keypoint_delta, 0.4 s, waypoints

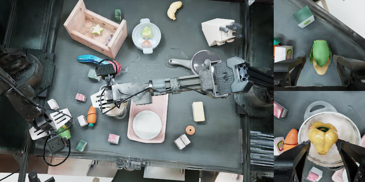R -93 879 147, -20 98 8, 94 17 29, 46. L -281 914 38, 14 97 -22, -86 0 -51, 61. Camera 939, 1 98 21, 100 -1 0

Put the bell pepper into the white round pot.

R500518501507501502494498497 L500500500496500498504500502
